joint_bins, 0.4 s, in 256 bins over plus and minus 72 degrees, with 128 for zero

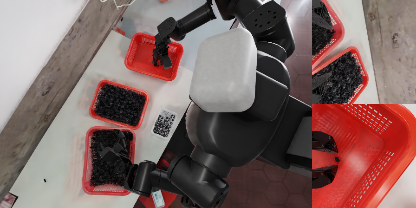R joints -45 -46 83 -82 30 -8 52, 359 -207 31, -1 15 -99, 67 74 10, 26. L joints 30 8 24 -131 -1 41 -37, 377 331 220, 78 -23 -58, -29 -96 -1, 92. Camera 172 149 1123, 6 -10 -99, -87 -49 0

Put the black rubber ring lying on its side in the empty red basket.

121 116 125 106 123 125 143 76 128 128 128 128 128 128 128 255
